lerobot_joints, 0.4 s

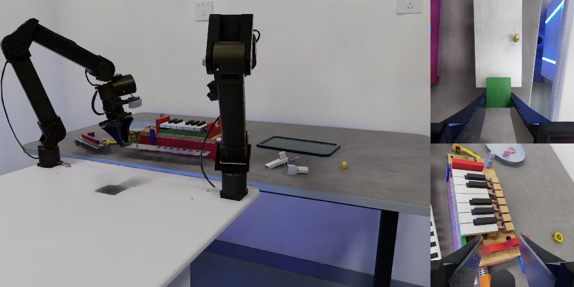R joints 16 56 50 -34 -32 -54, 261 -142 211, 46 68 -58, 88 -28 38, 37. L joints -33 72 42 -49 10 50, 171 157 54, 3 -24 -97, -100 -9 -1, 24. Camera -817 -631 371, 88 40 -26, 41 -91 -1
{"right_j1.pos": 16.4, "right_j2.pos": 56.5, "right_j3.pos": 49.9, "right_j4.pos": -34.1, "right_j5.pos": -31.5, "right_j6.pos": -54.5, "right_grip.pos": 43, "left_j1.pos": -33.3, "left_j2.pos": 72.2, "left_j3.pos": 42.1, "left_j4.pos": -49.1, "left_j5.pos": 9.5, "left_j6.pos": 50.4, "left_grip.pos": 28}

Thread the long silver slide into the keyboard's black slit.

{"right_j1.pos": 16.4, "right_j2.pos": 56.5, "right_j3.pos": 49.9, "right_j4.pos": -34.1, "right_j5.pos": -31.5, "right_j6.pos": -54.5, "right_grip.pos": 44, "left_j1.pos": -28.1, "left_j2.pos": 65.0, "left_j3.pos": 50.0, "left_j4.pos": -60.4, "left_j5.pos": 12.6, "left_j6.pos": 55.8, "left_grip.pos": 0}
